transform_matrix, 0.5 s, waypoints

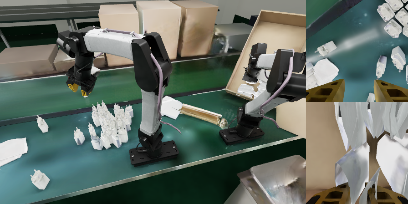R 246 -404 152, 47 -58 -67, -43 51 -74, 13. L 225 467 223, 18 36 -92, -43 -81 -40, 30. Camera -361 305 613, 74 -19 -65, -24 -97 0
right matrix: -0.772 -0.430 0.468 0.246 -0.635 0.511 -0.579 -0.404 0.010 -0.744 -0.668 0.152; gripper: 0.013
left matrix: 0.886 -0.427 0.179 0.225 -0.463 -0.811 0.358 0.467 -0.008 -0.400 -0.916 0.223; gripper: 0.030

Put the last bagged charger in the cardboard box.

right matrix: -0.768 -0.444 0.462 0.247 -0.641 0.523 -0.562 -0.405 0.008 -0.728 -0.686 0.143; gripper: 0.000
left matrix: 0.886 -0.428 0.180 0.225 -0.464 -0.810 0.358 0.467 -0.007 -0.401 -0.916 0.223
